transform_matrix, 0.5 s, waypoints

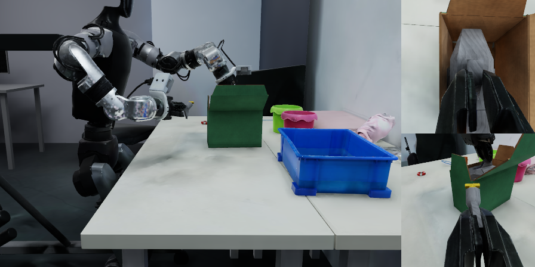R 231 -160 144, 55 83 -8, 84 -55 -1, 5. L 405 11 134, 52 3 -85, 7 -100 0, 12. Camera 307 -1138 272, -2 98 -20, 100 2 0
right matrix: 0.052 0.836 0.546 0.231 0.060 -0.548 0.834 -0.160 0.997 -0.010 -0.078 0.144; gripper: 0.005
left matrix: 0.850 0.069 0.522 0.405 0.060 -0.998 0.034 0.011 0.523 0.002 -0.852 0.134; gripper: 0.012

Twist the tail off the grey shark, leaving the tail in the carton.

right matrix: 0.051 0.839 0.542 0.231 0.063 -0.544 0.836 -0.159 0.997 -0.009 -0.080 0.143; gripper: 0.000
left matrix: 0.841 0.062 0.537 0.407 0.054 -0.998 0.030 0.011 0.538 0.004 -0.843 0.106; gripper: 0.000
